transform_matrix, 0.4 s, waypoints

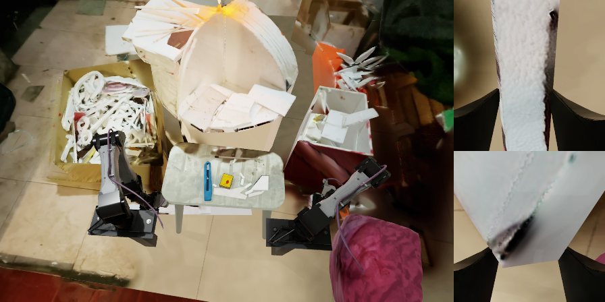R 163 -506 81, 17 1 -99, -18 -98 -4, 63. L 147 322 56, -6 -44 -89, -100 -3 8, 55. Camera -193 -49 1389, 46 1 -89, 6 -100 2
right matrix: 0.970 -0.176 0.168 0.163 -0.179 -0.984 0.007 -0.506 0.164 -0.037 -0.986 0.081; gripper: 0.063
left matrix: 0.059 -0.997 -0.057 0.147 -0.895 -0.027 -0.445 0.322 0.442 0.077 -0.894 0.056; gripper: 0.055

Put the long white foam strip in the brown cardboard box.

right matrix: 0.963 -0.183 0.198 0.178 -0.187 -0.982 0.002 -0.514 0.194 -0.039 -0.980 0.130; gripper: 0.022
left matrix: 0.133 -0.989 -0.066 0.156 -0.909 -0.096 -0.405 0.366 0.394 0.114 -0.912 0.121; gripper: 0.013
